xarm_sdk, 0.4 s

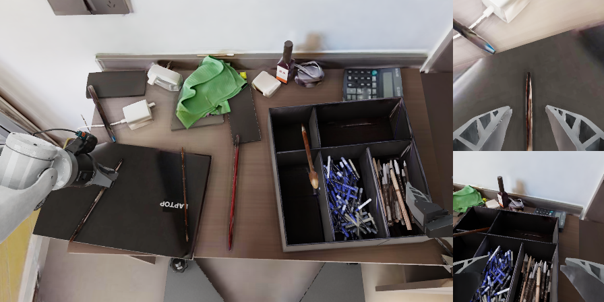R 356 -295 236, 77 24 -59, 29 -96 -1, 79. L 432 346 52, 30 -15 -94, -42 -91 1, 35. Camera 170 -3 843, 37 8 -93, 4 -100 -7
right.set_servo_cartesian([356.0, -295.1, 235.8, -178.6, -54.1, 15.7])
right.set_gripper_position(850)
left.set_servo_cartesian([432.3, 346.3, 51.8, 179.4, -19.8, -24.5])
left.set_gripper_position(380)

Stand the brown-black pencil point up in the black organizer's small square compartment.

left.set_servo_cartesian([433.7, 345.8, 44.3, 179.4, -19.8, -24.4])
left.set_gripper_position(368)
